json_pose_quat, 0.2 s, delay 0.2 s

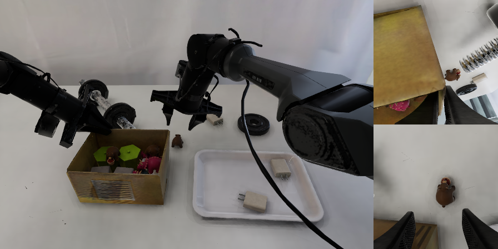R 492 5 90, 28 25 -93, -3 -96 -26, 49. L 458 183 95, 17 -66 -73, 96 -5 27, 6. Camera -8 -16 457, 80 1 -60, 0 -100 -1
{"right": {"position": [0.492, 0.005, 0.090], "rotation": [0.130, -0.981, 0.035, -0.137], "gripper": 0.049}, "left": {"position": [0.458, 0.183, 0.095], "rotation": [0.329, 0.708, 0.604, -0.160], "gripper": 0.006}}

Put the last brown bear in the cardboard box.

{"right": {"position": [0.495, 0.003, 0.084], "rotation": [0.132, -0.981, 0.040, -0.138], "gripper": 0.050}, "left": {"rotation": [0.329, 0.709, 0.603, -0.160], "gripper": 0.001}}
